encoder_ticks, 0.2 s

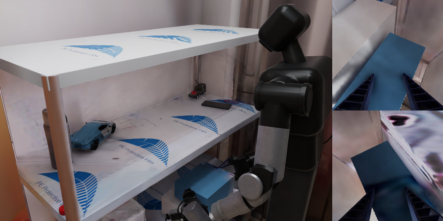R joints -9 -31 57 -58 -18 -39 27, 291 -72 174, 69 65 -32, -46 6 -88, 55. L joints -2 21 -1 -52 116 57 106, 321 180 176, 61 -68 -40, 51 -5 86, 54. Camera -204 1081 1027, 55 -75 -38, -81 -59 0
1946,1697,2701,1385,1841,1600,2355,55,2022,2290,2039,1457,3369,2700,3252,54

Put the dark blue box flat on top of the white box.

1922,1722,2714,1428,1843,1583,2375,54,1989,2278,2024,1499,3363,2704,3254,55
